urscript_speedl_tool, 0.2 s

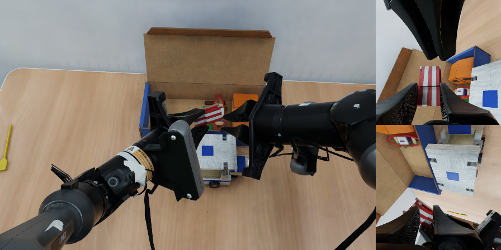R 73 484 326, -58 68 45, -26 36 -89, 17. L 19 489 336, 66 24 71, 23 84 -49, 27. Camera 655, 0 83 56, 100 0 0

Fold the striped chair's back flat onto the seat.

speedl(in_tool([0.238, 0.023, 0.059, -0.72, 0.23, 0.20]), a=5) # right
rq_move(138) # right
speedl(in_tool([0.062, -0.058, -0.035, 0.36, 0.07, -0.27]), a=5) # left
rq_move(255) # left
